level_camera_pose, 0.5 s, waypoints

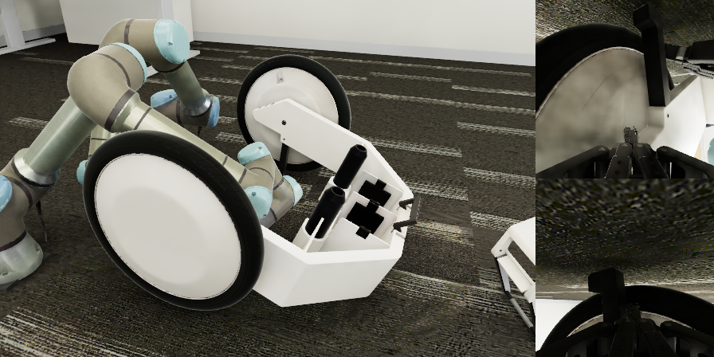R -155 636 702, -68 33 -65, 70 4 -72, 0. L -240 510 734, 43 18 -88, 90 1 44, 0. Camera 707, 0 49 87, 100 0 0
R461659426432533435570504428000 L440627433543518412590501544000

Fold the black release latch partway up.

R455658428431533435570503428000 L441626433543517411590502544000
